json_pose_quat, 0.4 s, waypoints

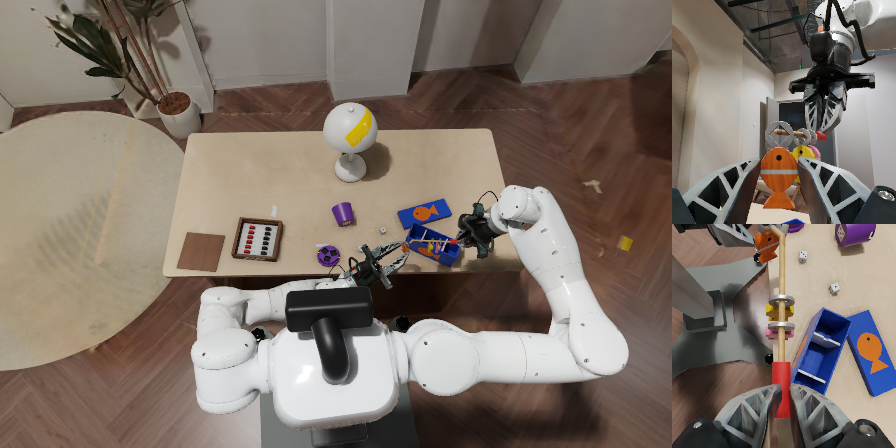R 336 -366 234, 13 33 -94, 99 -11 9, 12. L 337 -217 193, 37 -86 36, -92 -40 0, 25. Camera -133 0 1251, 47 -3 -88, -6 -100 0
{"right": {"position": [0.336, -0.366, 0.234], "rotation": [0.079, -0.729, -0.661, -0.158], "gripper": 0.012}, "left": {"position": [0.337, -0.217, 0.193], "rotation": [0.453, 0.474, -0.309, 0.689], "gripper": 0.025}}

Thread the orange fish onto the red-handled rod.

{"right": {"rotation": [0.081, -0.729, -0.660, -0.161], "gripper": 0.001}, "left": {"position": [0.343, -0.228, 0.195], "rotation": [0.462, 0.476, -0.316, 0.678], "gripper": 0.015}}
